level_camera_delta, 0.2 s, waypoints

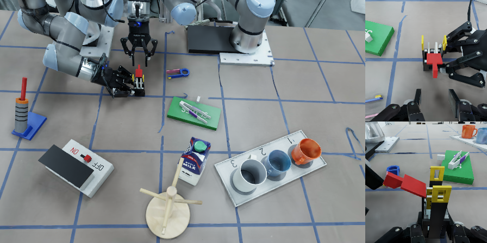R -116 744 579, 87 50 1, 1 0 -100, 36. L -111 692 664, 0 85 -52, -100 -1 -2, 44. Camera 772, 7 86 51, 100 -8 0

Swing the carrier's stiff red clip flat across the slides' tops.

R500500500500500500464 L500500500500500500499
